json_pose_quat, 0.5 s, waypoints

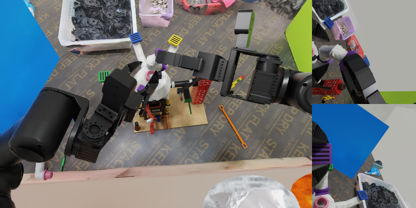R 491 -17 401, 44 85 -30, 42 -48 -77, 36. L 469 27 372, 85 -41 -31, -49 -85 -20, 38. Camera 146 3 873, 42 0 -91, 0 -100 0
{"right": {"position": [0.491, -0.017, 0.401], "rotation": [0.504, -0.802, -0.065, -0.314], "gripper": 0.036}, "left": {"position": [0.469, 0.027, 0.372], "rotation": [0.070, 0.766, -0.264, 0.582], "gripper": 0.038}}

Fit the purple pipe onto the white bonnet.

{"right": {"position": [0.442, 0.046, 0.325], "rotation": [0.434, -0.841, -0.280, -0.162], "gripper": 0.000}, "left": {"position": [0.383, 0.170, 0.324], "rotation": [0.234, 0.853, -0.228, 0.408], "gripper": 0.039}}
